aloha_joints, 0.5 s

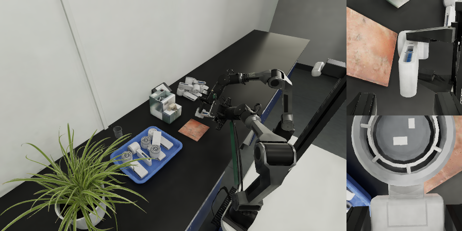R joints 17 115 -89 34 56 46, 401 -61 128, 16 51 -84, -66 -58 -48, 44. L joints -52 84 -61 38 30 -103, 302 13 217, 70 -36 -61, 15 -77 62, 40. Camera 0 741 842, 48 -60 -64, -78 -62 0
[-0.900, 1.467, -1.062, 0.665, 0.517, -1.803, 0.41, 0.302, 2.005, -1.549, 0.596, 0.980, 0.810, 0.46]

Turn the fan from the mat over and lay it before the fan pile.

[-0.917, 1.477, -1.082, 0.673, 0.501, -1.814, 0.40, 0.288, 1.984, -1.537, 0.701, 1.028, 0.817, 0.00]
